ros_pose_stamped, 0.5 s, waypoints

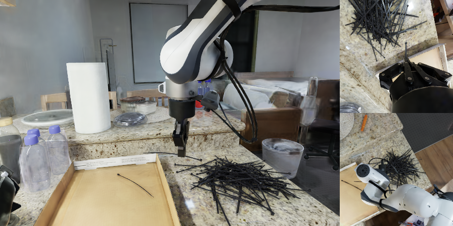R 485 139 136, 0 0 -100, -75 66 0, 3. Camera 1 412 399, 87 -42 -25, -44 -90 -1
pose: {position: {x: 0.4849, y: 0.1388, z: 0.1360}, orientation: {x: -0.414, y: 0.910, z: 0.000, w: 0.003}}
gripper: {position: 0.0031}

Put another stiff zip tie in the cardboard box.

pose: {position: {x: 0.4752, y: 0.2654, z: 0.0806}, orientation: {x: -0.409, y: 0.912, z: 0.010, w: 0.021}}
gripper: {position: 0.0000}
